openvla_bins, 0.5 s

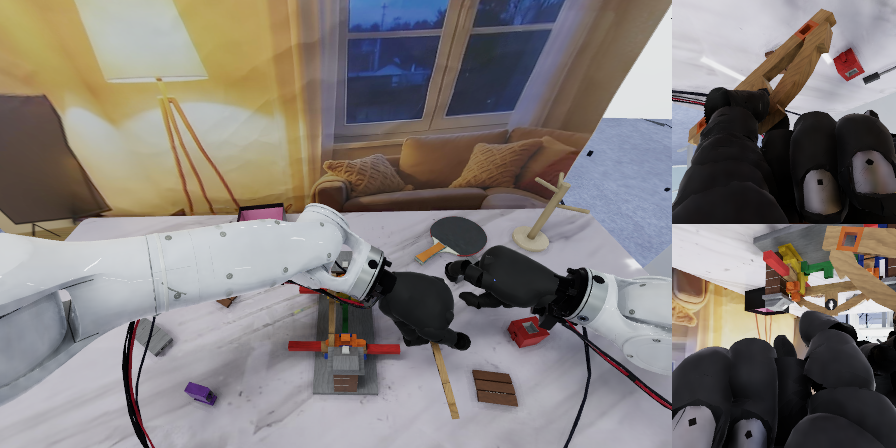R 208 108 494, -61 50 62, 38 86 -33, 17, tips -52 -117 189, -41 -141 197, -50 -116 104, -25 -109 113, -14 -106 107. L 154 182 449, 31 87 38, 95 -25 -18, 9, tips -14 128 204, -5 132 198, -23 116 122, -2 109 119, 11 106 112. Camera 619, -2 -72 -69

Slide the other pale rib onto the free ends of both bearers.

128 128 128 128 128 128 54 128 128 128 128 128 128 128 128 128 128 128 128 128 128 128 99 111 162 163 108 151 0 128 128 128 128 128 128 128 128 128 128 128 128 128 128 128
